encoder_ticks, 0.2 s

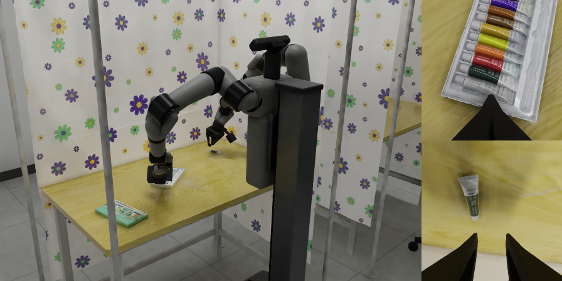R joints -78 16 -116 -56 -59 -20 -3, 509 -141 58, 35 12 -93, -32 95 0, 28. L joints -29 80 -71 -110 46 1 -4, 346 260 25, 51 -40 -76, -62 -78 -2, 0. Camera -1088 1146 823, 73 -59 -34, -63 -78 0
1158,2232,726,1409,1374,1823,2009,28,1716,2959,1245,799,2574,2058,2008,0

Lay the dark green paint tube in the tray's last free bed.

1188,2232,729,1459,1359,1817,2036,15,1717,2959,1243,799,2576,2062,2005,0
